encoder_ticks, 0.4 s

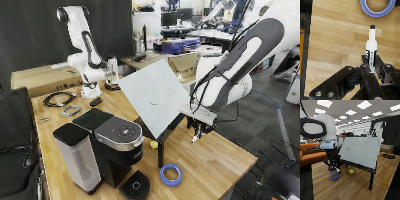R joints -8 8 -6 -145 1 153 74, 452 -117 210, 1 1 -100, 100 0 1, 17. Camera 244 414 698, 59 -64 -50, -75 -66 -3
1957,2139,1974,403,2061,3792,2893,17

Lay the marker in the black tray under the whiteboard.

1944,2165,1961,588,2041,3614,2826,0
